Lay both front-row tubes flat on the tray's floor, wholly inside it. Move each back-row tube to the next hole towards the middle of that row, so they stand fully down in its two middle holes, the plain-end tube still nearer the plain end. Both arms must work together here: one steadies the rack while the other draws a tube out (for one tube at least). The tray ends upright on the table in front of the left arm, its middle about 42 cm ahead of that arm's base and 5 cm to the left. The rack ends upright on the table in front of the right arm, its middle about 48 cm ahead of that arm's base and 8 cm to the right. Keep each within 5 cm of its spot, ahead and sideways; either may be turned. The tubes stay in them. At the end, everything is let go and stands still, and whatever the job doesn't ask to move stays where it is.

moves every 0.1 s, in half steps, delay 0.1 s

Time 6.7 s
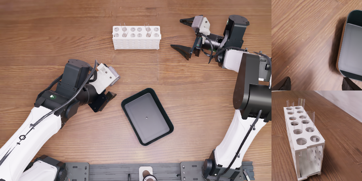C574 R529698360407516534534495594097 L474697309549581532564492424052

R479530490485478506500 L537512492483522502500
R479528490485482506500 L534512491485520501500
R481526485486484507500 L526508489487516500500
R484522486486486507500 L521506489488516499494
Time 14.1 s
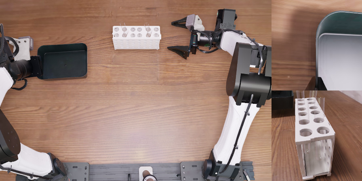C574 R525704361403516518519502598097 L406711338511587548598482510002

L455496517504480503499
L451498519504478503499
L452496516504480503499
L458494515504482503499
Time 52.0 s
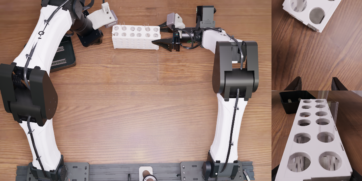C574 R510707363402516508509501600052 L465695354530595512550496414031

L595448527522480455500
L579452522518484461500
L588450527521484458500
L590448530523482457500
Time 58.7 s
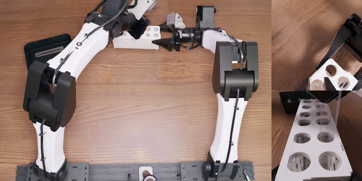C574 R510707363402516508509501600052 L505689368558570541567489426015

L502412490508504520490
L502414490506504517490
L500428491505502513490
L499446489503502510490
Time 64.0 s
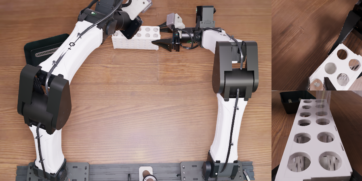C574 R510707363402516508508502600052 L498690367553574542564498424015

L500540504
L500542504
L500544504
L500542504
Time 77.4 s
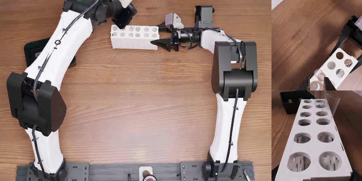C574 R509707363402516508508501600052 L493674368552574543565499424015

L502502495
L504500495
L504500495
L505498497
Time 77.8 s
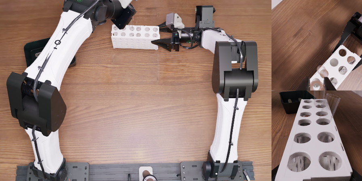C574 R509707363402516508508501600052 L493675367551575543565499424015

L504498498
L504498498
L504498498
L504498498
L502498499
L509498504
L515498508
L514498509
L512498510
L510512506
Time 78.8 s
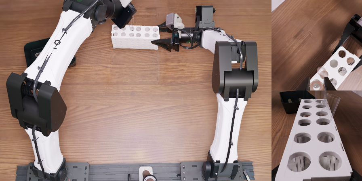C574 R509707363402516508508501600052 L493673368551574544565500424015

L507524505
L507530505
L507536505
L507542505
L507546505
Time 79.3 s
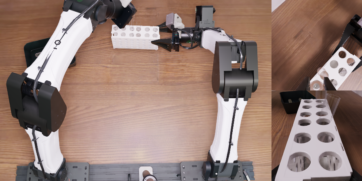C574 R509707363402516508508501600052 L493675368551574543565500424015

L507554505501500497490
L505562504504500495490
L503568501504500495490
L500560500505500493490
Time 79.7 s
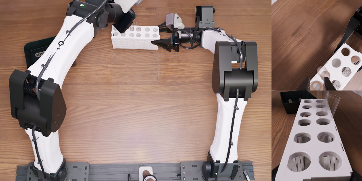C574 R509707363402516508508501600052 L493684367552574544564500423014

L501534502505500493490
L504524503503500494490
L505520502502500495490
L505522502502500495490
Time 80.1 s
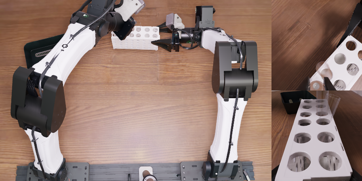C574 R509707362402516507508502600052 L493690367552572545564501423014

L505524502
L505518502
L505520502
L505524502
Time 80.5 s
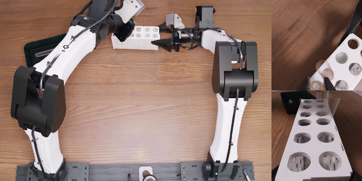C574 R509707363402516508508502600052 L493692367553572546564502423014

L504528500
L503530501
L503526501
L504524500
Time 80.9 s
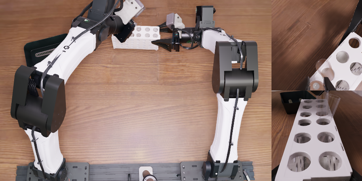C574 R510707363402516508508502600052 L493693367553571546564502423014

L504522500
L504522500
L504522500
L503522501
L504522500
L503522501
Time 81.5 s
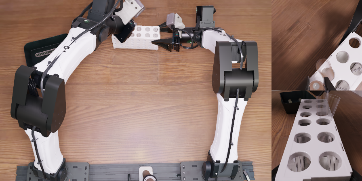C574 R510707363402516508508501600052 L493693367554570547564502423014

L502520499
L501518497
L501514497
L500510496
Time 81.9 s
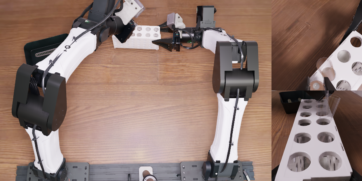C574 R510707363402516508509501600052 L493694368554570546564501423014

L498506496
L498504496
L499504498
L499504498
L497502499
L497502499
hold
L499502498498500501514
L499502498498500501514
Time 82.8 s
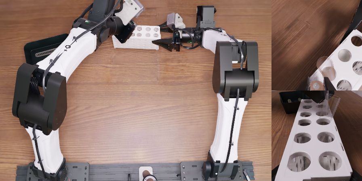C574 R510707363402516508509501600052 L493695368554571546564500423015

L499500498500500500512
L499496503
L500494504
L500494504
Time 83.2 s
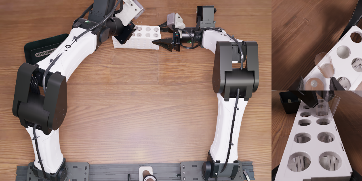C574 R510707363402516508509501600052 L493696367554572544564499423027

L495480498
L487466493
L476442481
L464414474
L454390468508500498509
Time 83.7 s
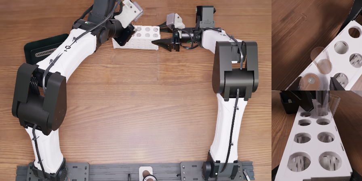C574 R510707363402516508508501600052 L491696364553573542564497424027

L450378465508500498509
L456396462506502499505
R501490502 L455410456503502501511
R501480502 L454416454501502502511
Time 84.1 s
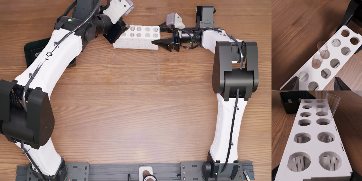C574 R510707363402516508508501600052 L485681360554571545565499424041

R501474502 L457424457503502501505
R501450502 L463426463
R501426502 L469430466
R508404503 L480448474
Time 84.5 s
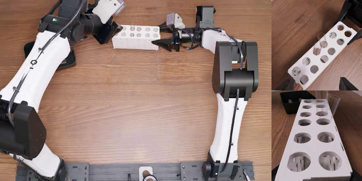C574 R510707362402516507508504600052 L479673355554572545565498424046

R512384505506504499490 L487458484
R539390505509510500490 L493462490506504499500
R564408501509516500490 L495462494507502501500
R588440495504522500490 L494460497509502500500
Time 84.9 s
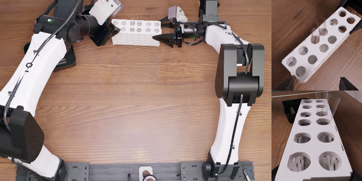C574 R512694362402516510510501599052 L478673353554573543565497424046

R601466491500526500490 L495460498509502500500
R585478490500524500490 L496460502511500499500
R576474490502522499490 L497466504508500498500
R578468494508522498490 L499480503
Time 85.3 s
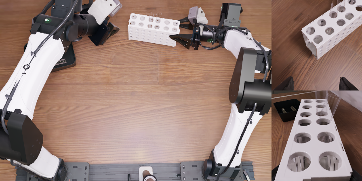C574 R528694361404517523525506597052 L477668353554571545564499423046

R576464494511522499490 L499496503
R583464495511524499490 L500508500
R592468495508526498490 L499510498
R586468496508524498490 L502508499
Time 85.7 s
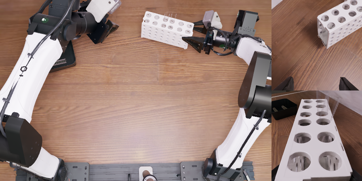C574 R540694359408517535536506593052 L477667354554570546564500423046

R585470494508524498490 L500508500
R584472493507524496490 L500508500
R580472493507522496490 L500508500
R584474493507524496490 L500508500
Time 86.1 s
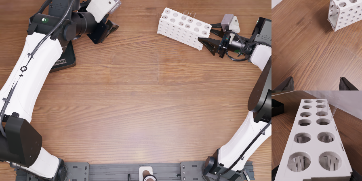C574 R554693358413517546548506588052 L477667354554570546564500423046

R588478493509526495490 L500508500
R583480491507524496490 L500508500
R585488494506524495490 L500508500
R579490495506524495490 L500508500
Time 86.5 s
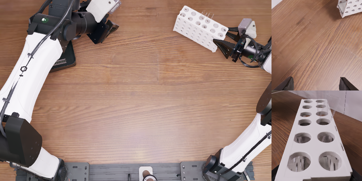C574 R567694357420516557559506581052 L477667354554570546564500423046

R571496495506522495490 L500508500
R552496496504516495490 L500506500
R541500501506512495490 L500506500
R534506500504510495490 L500506500
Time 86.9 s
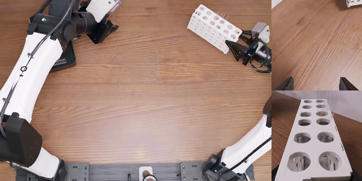C574 R577694356426516565566504575052 L477667354554570546564500423046

R531514500504510498490 L500506500
R529520499502510499490 L500506500
R528524497500510500490 L500506500
R521518498498508501490 L500506500
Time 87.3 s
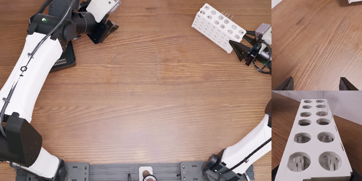C574 R580696356428516567568502573052 L477667354554570545564500423046

R513516500 L499504498
R510518502
R509526500
R508530498
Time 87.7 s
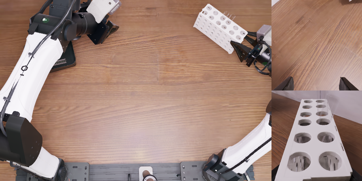C574 R581697356428515568569502572052 L477668353554571545564499423046

R508524498
R508514498
R508508498
R508508498
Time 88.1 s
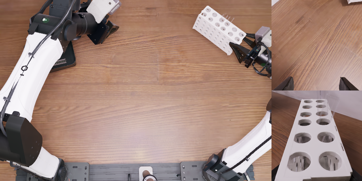C574 R581699356428516568569502572052 L477668353554571545564499423046

R508508498
R508508498
R508508498
R506506499
R502504499
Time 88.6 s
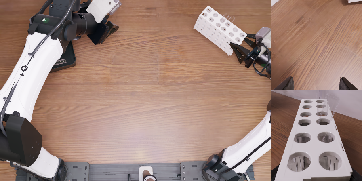C574 R582700356429516569570502571052 L477668353554571545564499423046

hold
hold
hold
hold
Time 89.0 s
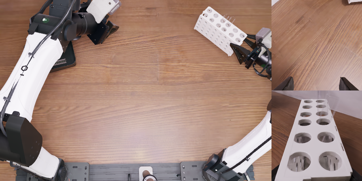C574 R582700356430516569570502571052 L477668353554571545564499423046

R500510500501500497490
R501522502503500496490
R501534502
R501540502504500495490
R500532500504500495490
R501524502506500495490
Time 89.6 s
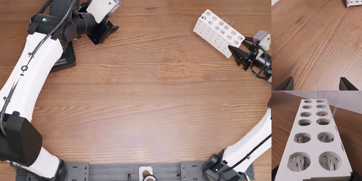C574 R582707355430517569571503571052 L477668353554571545564499423046

R501510502506498495490
R501506502
R500506500
R500504500
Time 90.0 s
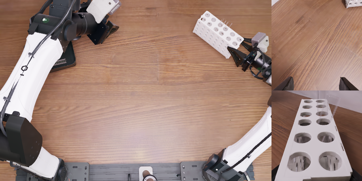C574 R582707356430516569570500571052 L477668353554571545564499423046

R501504502500500500534
R500504500500500500534
R500504500500500500529
R500506500
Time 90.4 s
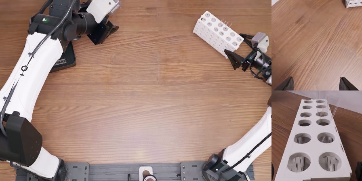C574 R582707356430516569570499571084 L477668353554571545564499423046

R500504500
hold
hold
R512498492500504500500
